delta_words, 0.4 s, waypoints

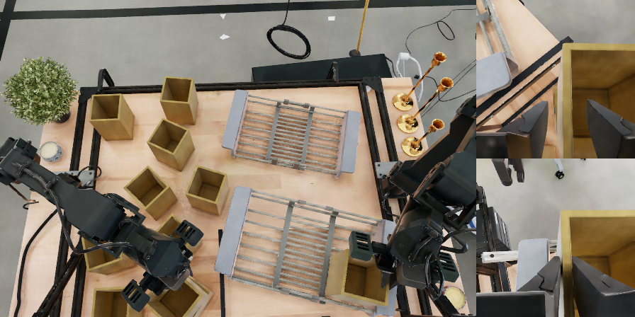R 278 719 29, -14 78 -61, -97 1 24, 6. L -114 765 37, 43 83 -37, -63 -2 -78, 26. Camera 1034, 0 93 36, 100 0 0

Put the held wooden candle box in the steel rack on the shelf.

R left 1 down 14 near 3 tipaway 0 open 20 L right 3 down 5 near 2 tipright 1 close 26
